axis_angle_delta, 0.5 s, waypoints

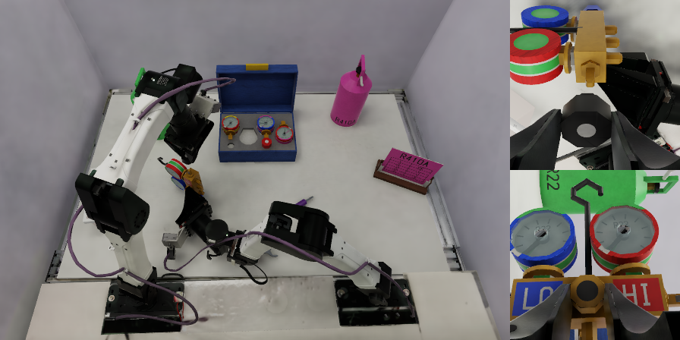R 269 201 86, 71 70 0, -1 1 100, 22. L 317 183 227, 17 -11 -98, -54 -84 1, 32. Camera -173 20 939, 52 -1 -85, -2 -100 0

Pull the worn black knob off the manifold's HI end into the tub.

right position: 0.0 0.0 0.0; gripper: 0.0
left position: -2.3 13.8 -4.5; rotation: 0.31 0.02 -0.95 33.3; gripper: 0.0
